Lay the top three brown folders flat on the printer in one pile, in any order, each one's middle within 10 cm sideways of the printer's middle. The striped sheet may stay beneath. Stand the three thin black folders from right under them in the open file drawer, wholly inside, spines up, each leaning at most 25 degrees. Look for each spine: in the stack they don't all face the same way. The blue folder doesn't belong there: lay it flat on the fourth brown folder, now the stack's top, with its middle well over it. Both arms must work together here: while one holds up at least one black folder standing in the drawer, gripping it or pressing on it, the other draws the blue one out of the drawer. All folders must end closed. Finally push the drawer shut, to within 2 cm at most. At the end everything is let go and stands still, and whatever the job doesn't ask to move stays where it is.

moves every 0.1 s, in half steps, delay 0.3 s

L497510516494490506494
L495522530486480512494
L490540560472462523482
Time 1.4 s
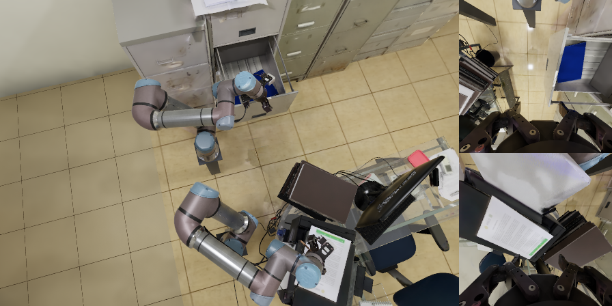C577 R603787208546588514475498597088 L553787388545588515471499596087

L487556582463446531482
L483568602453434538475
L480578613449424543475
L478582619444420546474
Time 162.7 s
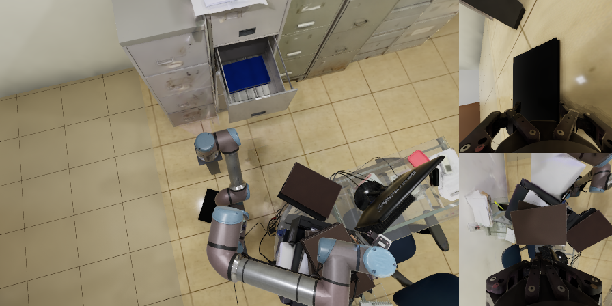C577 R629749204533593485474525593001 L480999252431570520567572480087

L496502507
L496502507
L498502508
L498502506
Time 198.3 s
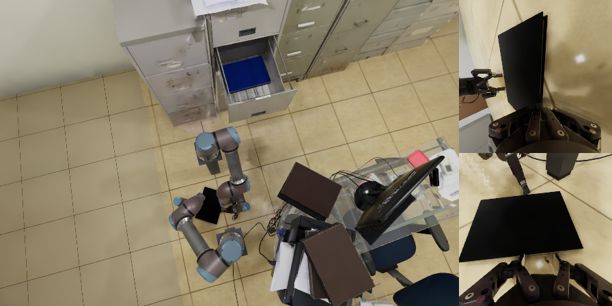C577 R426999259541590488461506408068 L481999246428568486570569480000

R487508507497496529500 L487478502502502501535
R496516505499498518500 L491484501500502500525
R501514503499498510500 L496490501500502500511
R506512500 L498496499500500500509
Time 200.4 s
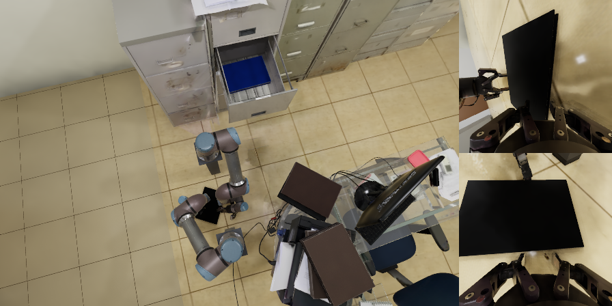C577 R425999260525596487464497407068 L477999247428568488569569480050

R503500499 L499498502
R504502499 L497500503
R504502499 L497500503
R504502499 L496498501
R507502498
R508502496 L497500501
R508502496
R508502494 L497500501
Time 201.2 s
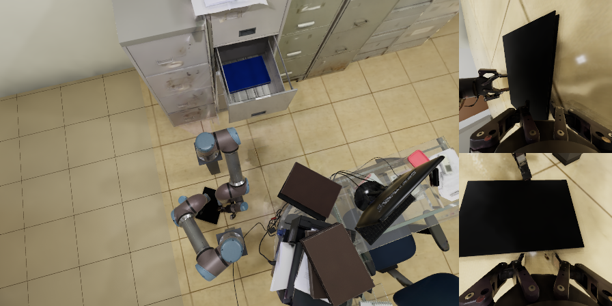C577 R425999259525596487464497407068 L476999248428568488569569480050

R508502494
R508502494 L497500503
R509504492499500497500 L496502505501502503500
R509504490 L496502505
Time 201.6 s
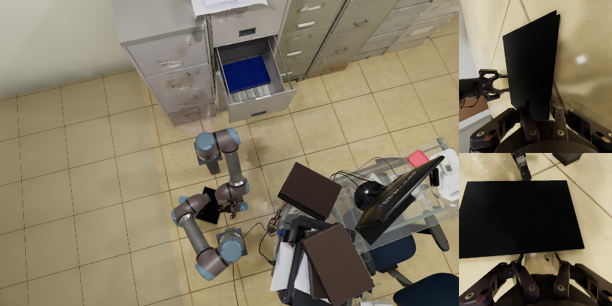C577 R425999259525596487464497407068 L476999248428568488569569480050

R509504490 L496502505
R509504490 L496502505
R509502490 L496502507
R509500490499502496500 L498502508
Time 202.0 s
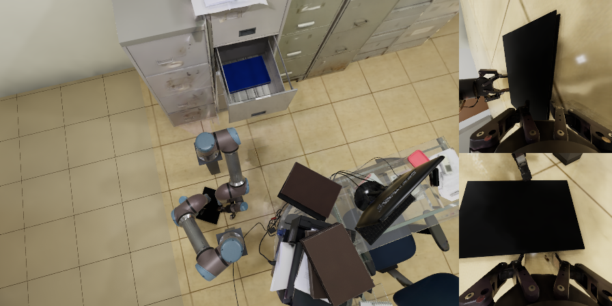C577 R425999259524596487464497407068 L476999248428568488569569479050

R511498493500504492500 L498502508
R511496493501504490500 L498502508
R510492495502506486500 L498500508
R510490495503506484500 L496500507
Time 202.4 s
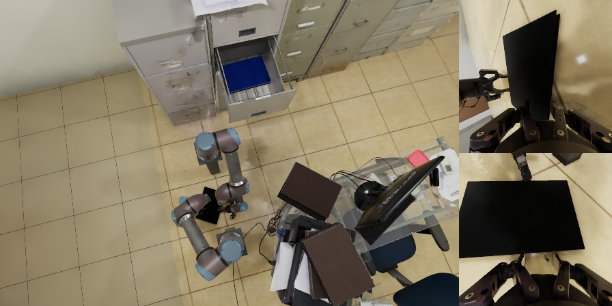C577 R425999259525596487463497407068 L476999248428568488569570479050

R510488495503506482500 L496500507
R510488495505506483500 L496500507
R513488493506506481500 L496502505
R513490493509504478500 L496502505
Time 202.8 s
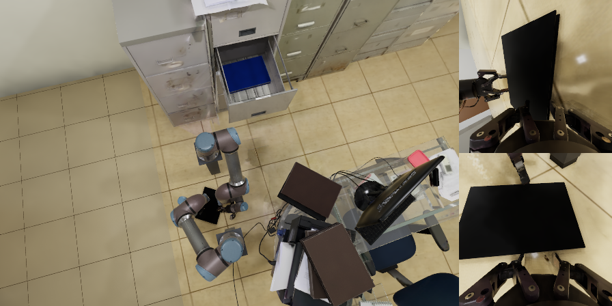C577 R426999259529595488461500408068 L476999248428568488569570479050

R515490492510502476500 L497502503
R515490492511500472500 L496502505
R517490493511500472500 L498502506
R517492493511498470500 L498502508
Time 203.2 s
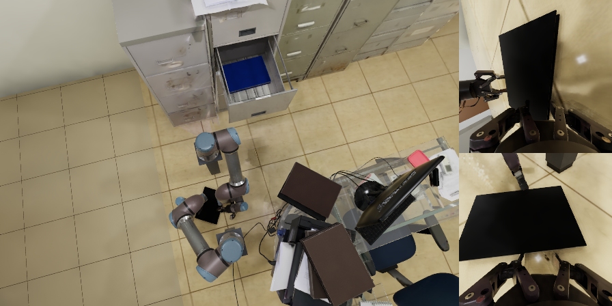C577 R426999259535593490459506409068 L476999248428568488569570479050

R517492493513496473500 L498502508
R519494493513494473500 L498502506
R519494491515492473500 L498500506
R519494491514490475500 L498500506
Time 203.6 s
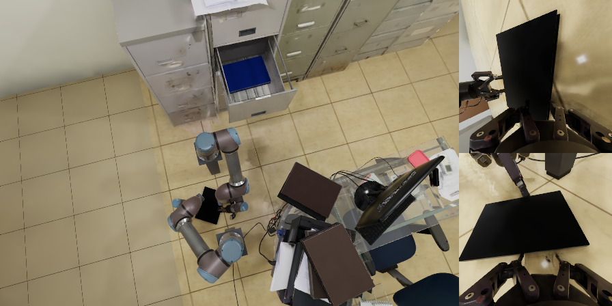C577 R427999260545589495461515409068 L476999248428568488569570479050

R521496492514488475500 L498500506
R521496492514488475500 L498500506
R521496492514486475500 L498500506
R521496492513486477500 L499500504
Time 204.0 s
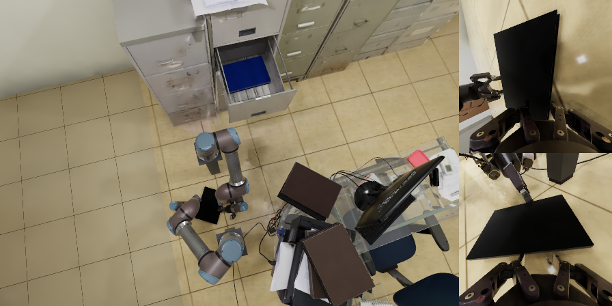C577 R428999260554584502465524409068 L476999248427568488569570479050

R521496492513486479500 L497502503
R519498491512486481500 L497502503
R519500493512486483500
R519500493512484483500 L497502503
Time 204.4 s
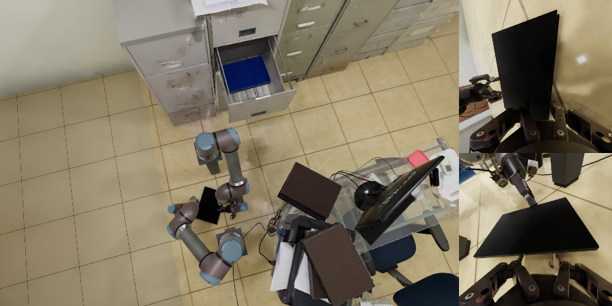C577 R429999260561578510473533410068 L476999248427568488569570479050

R518500495511486485500 L496502505
R516500495509486486500 L496502505
R516502495508488488500 L496502505
R514502494505490491500 L496502505
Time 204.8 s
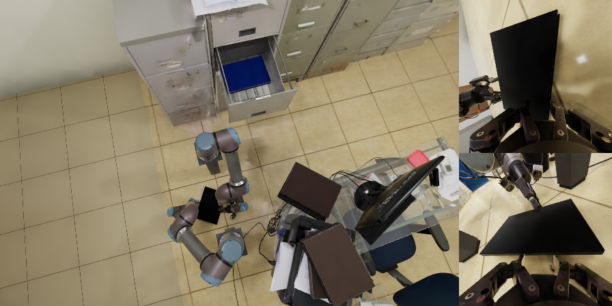C577 R430999260566573519481540410068 L476999248427568488569570479050

R513502493504492493500 L496500505
R513502493502496494500 L496500505
R511502493 L496500505
R511504493 L496500505
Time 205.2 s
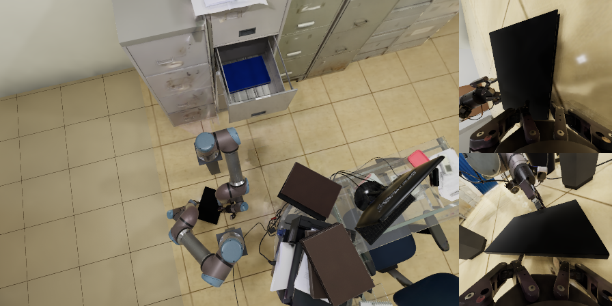C577 R431999260568569525488544411068 L476999248427568488569570479050

R511504493 L496502505
R511504493 L496500505
R511504493 L496500505
R511504493 L496500505
